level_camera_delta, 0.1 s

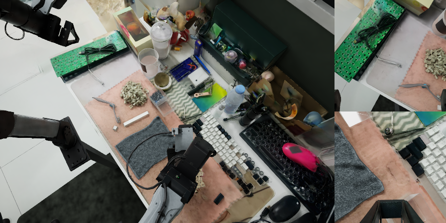R 60 680 145, 9 80 60, 99 -13 3, 22. L -322 477 445, 17 89 42, 92 1 -40, 98. Camera 785, 0 93 37, 100 0 0

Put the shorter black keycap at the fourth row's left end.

R536499548499543505499 L500500500
